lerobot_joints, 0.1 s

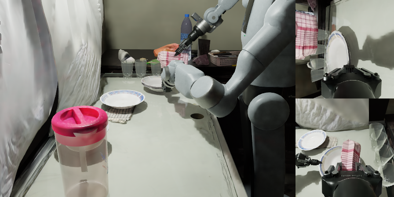R joints -43 -32 -40 119 97 4 -15, 351 -462 177, 69 22 -69, 17 -98 -14, 37. L joints 28 -76 47 -87 48 -3 29, 406 -296 43, 22 -82 -53, -14 51 -85, 3. Camera 359 1105 553, 8 -92 -38, -100 -9 0
{"right_j1.pos": -42.6, "right_j2.pos": -32.5, "right_j3.pos": -40.1, "right_j4.pos": 118.9, "right_j5.pos": 97.4, "right_j6.pos": 4.0, "right_j7.pos": -15.4, "right_grip.pos": 36, "left_j1.pos": 27.6, "left_j2.pos": -76.4, "left_j3.pos": 46.7, "left_j4.pos": -86.9, "left_j5.pos": 48.3, "left_j6.pos": -2.6, "left_j7.pos": 29.4, "left_grip.pos": 3}

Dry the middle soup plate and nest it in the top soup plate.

{"right_j1.pos": -42.3, "right_j2.pos": -35.7, "right_j3.pos": -42.4, "right_j4.pos": 120.6, "right_j5.pos": 96.8, "right_j6.pos": 5.7, "right_j7.pos": -16.7, "right_grip.pos": 31, "left_j1.pos": 26.5, "left_j2.pos": -75.0, "left_j3.pos": 44.8, "left_j4.pos": -90.4, "left_j5.pos": 46.5, "left_j6.pos": -2.3, "left_j7.pos": 31.1, "left_grip.pos": 0}
